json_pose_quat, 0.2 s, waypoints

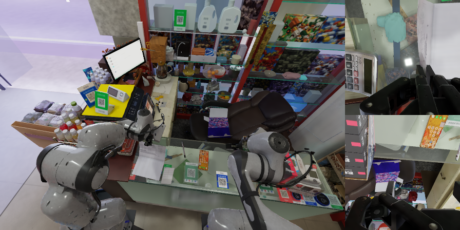R 345 -362 382, 44 1 -90, -1 100 1, 89. L 475 155 155, 0 0 -100, -97 23 0, 9. Camera -71 -25 1117, 65 3 -76, 5 -100 1
{"right": {"position": [0.345, -0.362, 0.382], "rotation": [0.224, -0.006, 0.975, 0.006], "gripper": 0.089}, "left": {"position": [0.475, 0.155, 0.155], "rotation": [0.002, 0.622, -0.783, 0.001], "gripper": 0.009}}

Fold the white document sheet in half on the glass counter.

{"left": {"position": [0.472, 0.155, 0.154], "rotation": [0.003, 0.622, -0.783, 0.001], "gripper": 0.000}}
